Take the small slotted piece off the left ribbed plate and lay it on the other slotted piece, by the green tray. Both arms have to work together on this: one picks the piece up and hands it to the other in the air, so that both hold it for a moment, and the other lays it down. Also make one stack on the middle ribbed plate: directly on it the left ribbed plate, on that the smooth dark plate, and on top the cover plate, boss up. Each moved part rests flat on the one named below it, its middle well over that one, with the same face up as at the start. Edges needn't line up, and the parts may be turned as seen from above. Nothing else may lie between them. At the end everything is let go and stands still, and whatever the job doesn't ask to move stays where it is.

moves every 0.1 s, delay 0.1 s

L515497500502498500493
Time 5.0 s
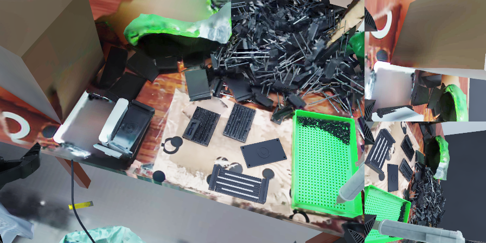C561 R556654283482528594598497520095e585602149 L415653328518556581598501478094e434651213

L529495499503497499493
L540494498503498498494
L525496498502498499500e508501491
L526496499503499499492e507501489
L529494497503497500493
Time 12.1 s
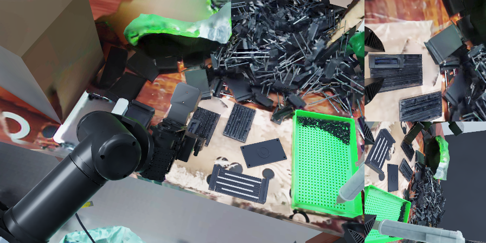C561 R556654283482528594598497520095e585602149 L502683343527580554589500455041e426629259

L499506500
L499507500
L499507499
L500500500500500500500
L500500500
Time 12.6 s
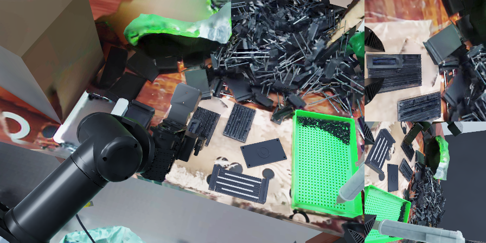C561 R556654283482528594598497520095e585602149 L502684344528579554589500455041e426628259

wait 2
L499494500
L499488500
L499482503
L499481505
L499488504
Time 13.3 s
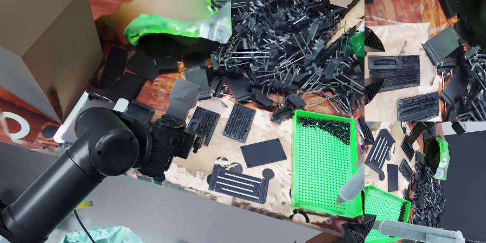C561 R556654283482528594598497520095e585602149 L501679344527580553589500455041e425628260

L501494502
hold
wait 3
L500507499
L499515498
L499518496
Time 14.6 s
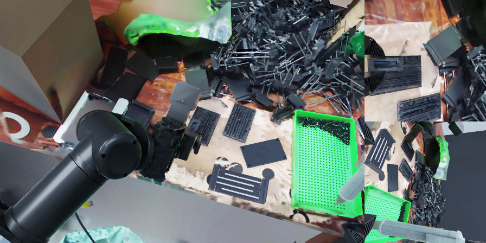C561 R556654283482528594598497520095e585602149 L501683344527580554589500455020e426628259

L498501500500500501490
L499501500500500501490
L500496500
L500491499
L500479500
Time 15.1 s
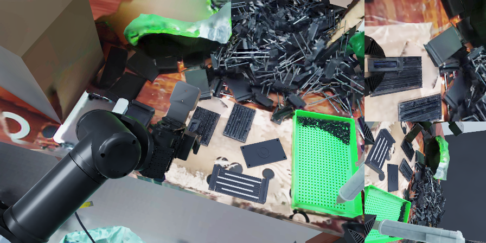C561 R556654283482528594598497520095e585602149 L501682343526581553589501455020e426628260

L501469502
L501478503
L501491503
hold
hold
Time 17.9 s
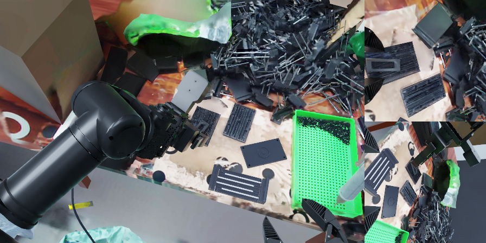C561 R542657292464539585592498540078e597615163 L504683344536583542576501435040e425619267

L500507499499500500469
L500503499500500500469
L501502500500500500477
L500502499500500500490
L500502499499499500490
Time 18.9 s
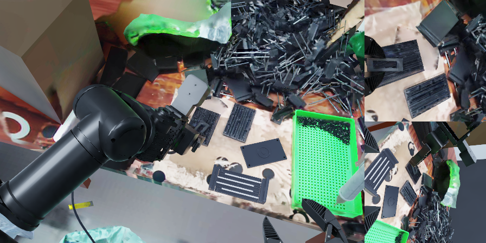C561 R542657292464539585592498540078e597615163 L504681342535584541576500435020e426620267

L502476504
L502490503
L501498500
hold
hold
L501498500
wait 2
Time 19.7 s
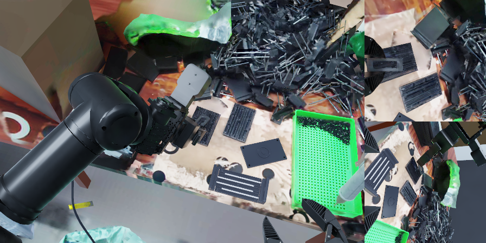C561 R542657292464539585592498540078e598616164 L504675343536584542576500435020e425617268

hold
hold
R494501505499497499466 L499496498500508500490
R487502509498494499466 L498493496500516500490
R484499513498493499474 L493491499502517501490
R484499513498493499491 L493492498502517501490
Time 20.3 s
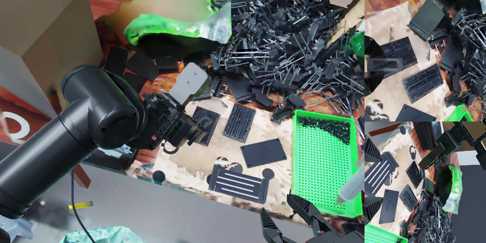C561 R537659296458543580588498547045e600621171 L504672341545583533561499420020e420611270

R483498513499493499500 L493493496501517501490
R483499512498493498500 L493493496500517501490
R484500513498493498500 L493494496501518501490
R484498514499493499500 L492495497501518501490
R484501513498493498500 L492496495500517501490
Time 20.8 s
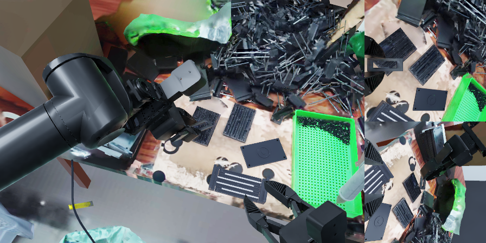C561 R529659302449547572581498558045e602630186 L502669338553583517531499405020e414600272

R484501513498493498500e506512536 L491496496501517501490
R484500513498493499500e505510536 L490497497501517501490
R486501513498494498500 L490497496500516501490
R485500513498494498500 L490497496500516501490
R484500513498493498500 L490498496500517501490e500499500
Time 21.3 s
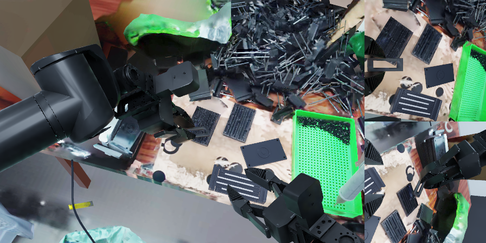C561 R521660308443552563573499568045e603636203 L499666335556583499498500400020e413595273

R484501513498493498500 L490498496500517501490e502501501
R484501513498493498500 L493498494500516500490
R484501513498493498500 L492499494500517500490
R485501513499494498500 L491499494500517500490
R486501512499494498500 L491500495500515501490
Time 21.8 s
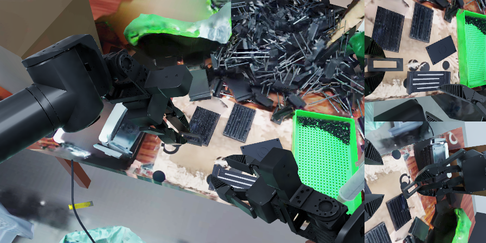C561 R512660314437557554564499577045e601638219 L496665331553583481467500406020e414595274

R488501510498495498500 L492500496500513501490
R491501509499496498500 L493500498501510500490
R493500505 L495501500501505500490
R495501504499498500500 L495501499500504501490
R496501504499498499500 L496501497499506501490
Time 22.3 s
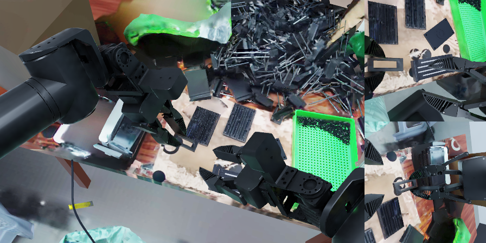C561 R509661317436559549560499580045e600638228 L494664330550583475454501411020e417595275

R495500505 L496501498500506501490
R494500504499498500500 L496501498500505501490
R494501504499497500500 L495501498500505500490
R495501504 L495501499500506500490
R497501503 L496501499500503501490
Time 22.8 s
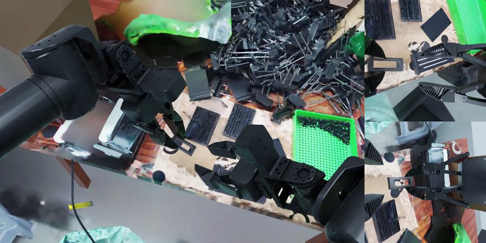C561 R506661318435560546557499582045e599638232 L492664328547583469444501417020e419595276

L498501500
L498501500
L498501500
L498501500
L497501501
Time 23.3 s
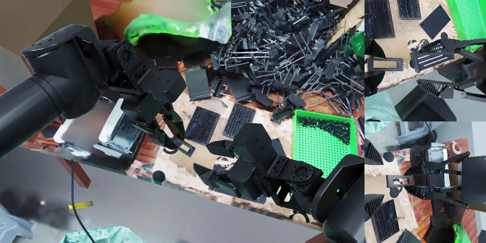C561 R506661319435560546557499582045e599638233 L492664328546583469444500417020e420595276

L498501501
hold
hold
hold
R494502504
R489504508
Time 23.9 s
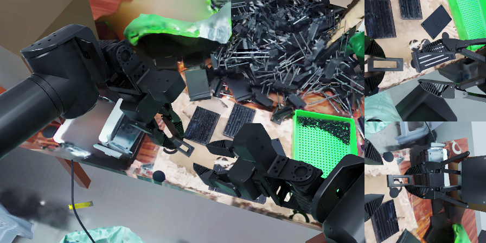C561 R505662320435560546557499582045e598638234 L492664328546583469444500417020e420595276

R488504508
R490503507
R492502506500499499500
R496501504
R496501503
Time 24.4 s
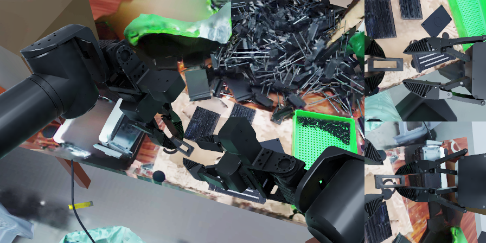C561 R500663323434560545556499583045e594639238 L492664328546583469444500417020e420595276

R495502503
R494502504
R495502505
R497501503
R500500501500501500465
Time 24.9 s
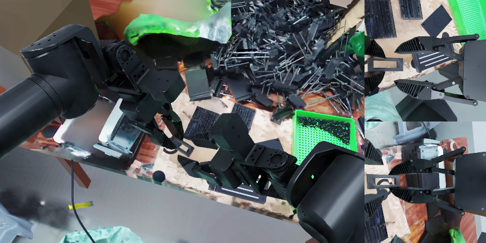C561 R498663325434560545556499583040e592639240 L492664328546583469444500417020e420595276

R501500500500501500465
R501500500500500500474
R500500499500500500489
R500500499500500500489
R500500499500500500489
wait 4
L500500500500500500525
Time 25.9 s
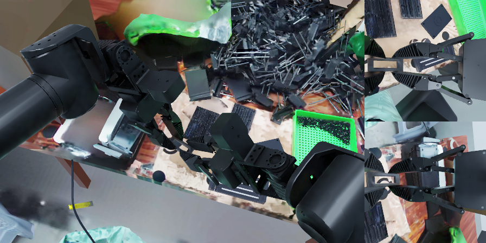C561 R498663325435560546557498582021e592640240 L492664328546583469444500417020e420595276

L500500500500500500525
L500500499500500500519
L500500499500500500507
hold
hold
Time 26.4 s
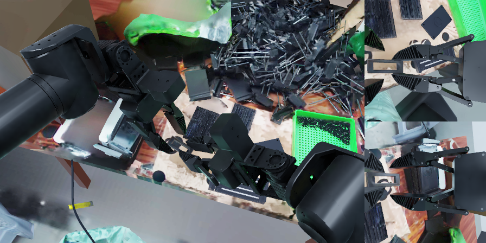C561 R498663324435560546556499583021e591641237 L492664328546583470444500417043e419595276

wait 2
R515502501500507500490 L499499505499496499500
R529503502500514500490 L498497511498492498500
R527503504499517501490 L500497514499489497507
R522503509500518501490 L502498512499489497507
R519503511500519501490 L506499508498489497509
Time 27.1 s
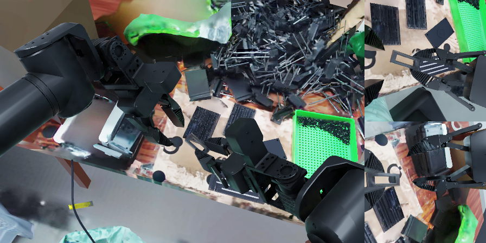C561 R509665327447561560574498567021e587644230 L492663333552581475456500410048e418595276

R519503512500519501490 L509499507499489497506
R517502512500518501490 L509500506499490497507
R517503513500518501490 L510500506499490497505
R516504513500518501490e478506493 L510500506499489497506
R517506513499518501490e481504496 L510500505499489497505
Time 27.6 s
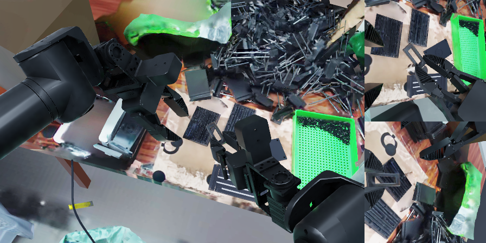C561 R519668334473560575594498535021e571650223 L497663337561578486478500402058e416597274

R518505514499518501490 L510500506499489497507
R516504513500519501490 L510500506499490497505
R516504513500519500490 L508500506500490496506e497510495
R516505513500518501490e484501503 L507501507500489496505e496512494
R517505514500518501490e490499507 L507501508500489497507
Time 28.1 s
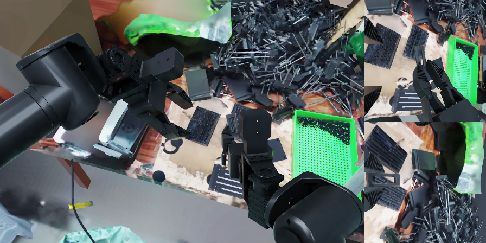C561 R527669340497560580600499505021e561651222 L501664341567574498496500400066e414599273

R519506514499518500490 L507500508500490497505
R514504514500518501490 L505499509500489496506
R516504514500518500490 L504501509500489496500
R514505513500517500490 L503501510500490497506
R514504514500517501490 L502500511500489497505
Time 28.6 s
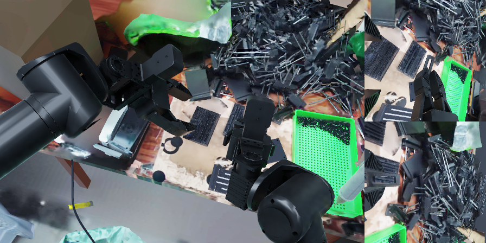C561 R539672347527560575594499467021e557650229 L503664347570570514519501402075e413603271

R512504513500516501490e501495521 L501499511500490497507
R510503511500513500490 L500500508500492497505
R508503509500510500490 L500501507500493498500
R503501505500506500490e505497512 L500501503500497499500
R503500505500505500490e508497512 L501500503500498499500
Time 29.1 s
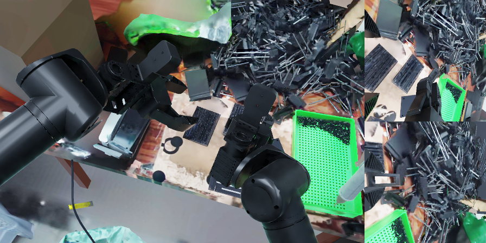C561 R543674351541561568586499449021e556648236 L503664351570568522530500405081e413605269

R506500506500505500490 L501499505501496499500
R504501505500505500490 L500500505500496499500
R504501504500506500490 L501500502500497498500
R505501505500506500490e508495513 L499500504500497499500e501507497
R506500505500506500490e512495515 L500501504500497499500
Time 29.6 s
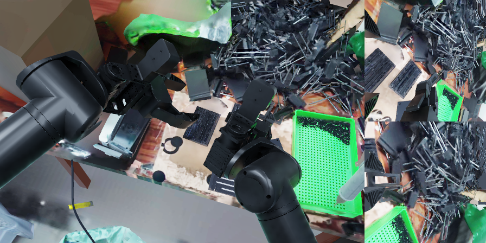C561 R546675353548561563580499440021e557647240 L502664354569567527536501407081e413607269

R505499505501503499490 L502499503
R499500502
hold
hold
hold
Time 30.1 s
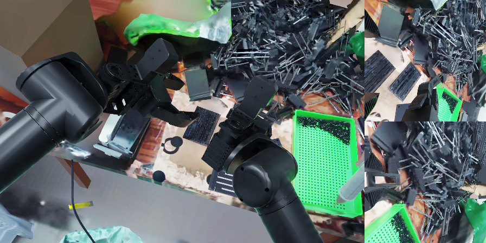C561 R546675354549560563579499439021e561646243 L502664354570566528537500407081e413608268

R512503504500496500490
R521506506500493500490
R522505504500495500490
R514506502500496500490e524497500
R511508502500496500490e523496501
R510508503500496499490
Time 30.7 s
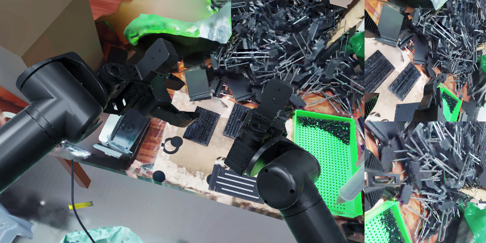C561 R555678356542560568585499447021e570646242 L503664354570566528537500407081e413608268

R506507502
R506507501500498500490
R504504500e511497501
R503505499e509497502
R499506501
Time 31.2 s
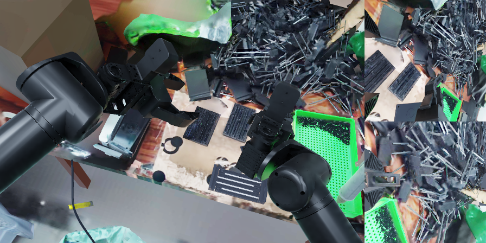C561 R557681357541560569587499450021e575645242 L503664354570566528537500407081e413608268

R499506500
R500504500
R499504500
R499503500
R498502499e503498502
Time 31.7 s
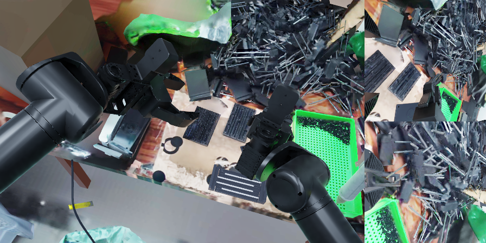C561 R557683357541560569587499450021e576644242 L503664354570566528537500407081e413608268

R498501499
hold
hold
hold
R500501500499500500514
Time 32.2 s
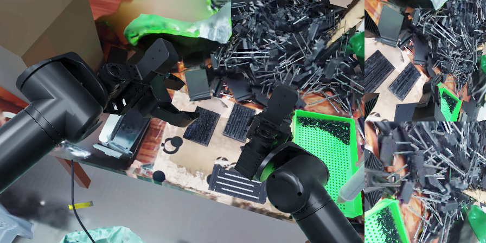C561 R557683357540560569587499450021e577644242 L503664354570566528537500407081e413608268

R500501500499500500512
R500501500500500500510
hold
hold
hold
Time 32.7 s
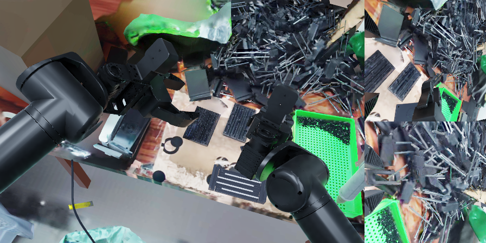C561 R557683357540560569587499450033e577644242 L503664354570566528537500407081e413609268

hold
hold
R499493498 L500497494500491500500
R498486497 L500494488500483500500
R498478488501497500500 L502493483500486500500
R499473480502495500500 L502493486500488499500
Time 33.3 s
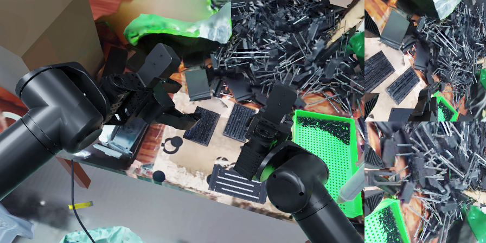C561 R555678353538560570588498453033e580644239 L502662351562566542556501417081e411612264

R499474476503495499500 L501494488500488499500
R498478473504495499500 L501496489500489500500
R497483469503494499500 L502497489500489500500
R496485467503493499500e514502468 L503496489500489499500
R497490480502496500500e503504477 L503498492499494499500e508516493
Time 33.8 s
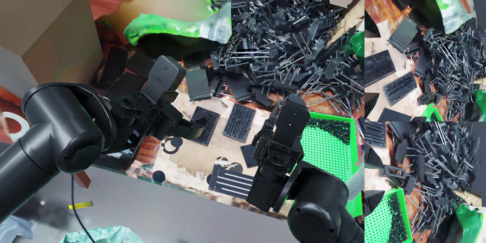C561 R554669339532556576593498462033e589644230 L502660346552566554572501430081e412619260

R499490480502497500500 L502499494499493500500e511516493
R498486474503494500500 L501498494500489500500
R497486467503493499500 L504499490500489499500
R499490480502496499500e506499478 L503500493500494499500
R498490480502496500500e504498476 L504502495500494500500
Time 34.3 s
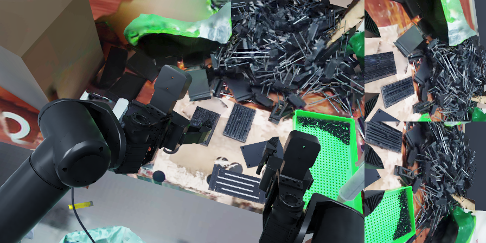C561 R552665327526553581596498471033e595642217 L503660343544566561581500442081e418628256

R499486473503495500500 L502503497500489500500
R498485467504494499500 L506505493499489499500
R499490480503496500500 L503503495500494499500
R497492479502495500500 L506511503500496499500
R497487473503494499500e515485474 L507520511500493500500
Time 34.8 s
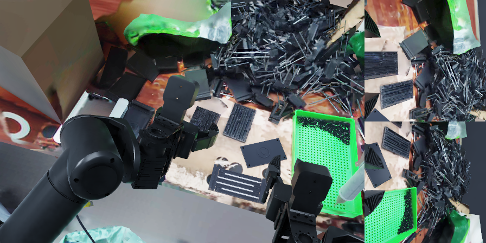C561 R551660315518549585598499479033e601638205 L504662344533565568590500456081e424633253

R496487469503494500500e516482472 L509527509499493501500
R499491479502496500500 L506518505499496501500
R499493484501497500500 L504516506
R499491485502497500500 L504515509
R499492485502497500500 L505515508500501500500
